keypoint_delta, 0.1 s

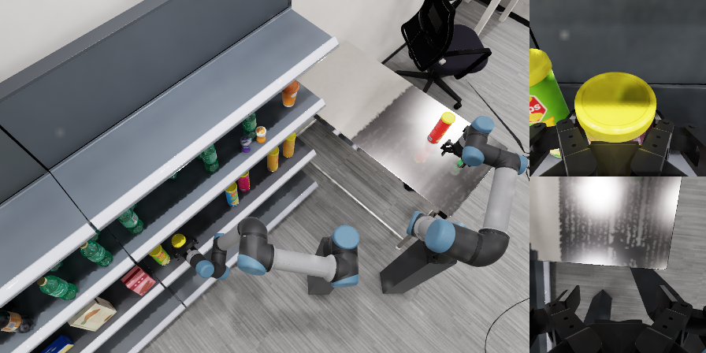R 852 1507 856, 1 100 1, 75 0 -66, 85. L -451 1903 593, -60 50 62, 72 0 69, 64. Camera 2080, 0 89 46, 100 0 0

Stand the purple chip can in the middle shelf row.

R500500500 L499488500472501473530501529
